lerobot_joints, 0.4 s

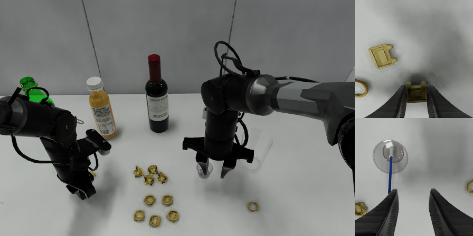R joints 32 118 -82 -1 62 45, 334 -110 74, -2 -1 -100, -27 -96 1, 31. L joints -20 112 -60 2 42 23, 310 199 22, -3 1 -100, -69 -72 1, 21. Camera -8 -31 561, 72 1 -69, 1 -100 0
{"right_j1.pos": 32.2, "right_j2.pos": 118.1, "right_j3.pos": -81.7, "right_j4.pos": -0.6, "right_j5.pos": 61.8, "right_j6.pos": 45.5, "right_grip.pos": 31, "left_j1.pos": -19.5, "left_j2.pos": 112.2, "left_j3.pos": -60.3, "left_j4.pos": 1.8, "left_j5.pos": 42.2, "left_j6.pos": 23.2, "left_grip.pos": 21}

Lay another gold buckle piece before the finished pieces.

{"right_j1.pos": 32.2, "right_j2.pos": 118.1, "right_j3.pos": -81.7, "right_j4.pos": -0.6, "right_j5.pos": 61.8, "right_j6.pos": 45.4, "right_grip.pos": 30, "left_j1.pos": -34.7, "left_j2.pos": 114.2, "left_j3.pos": -69.0, "left_j4.pos": 2.3, "left_j5.pos": 48.5, "left_j6.pos": 18.9, "left_grip.pos": 17}
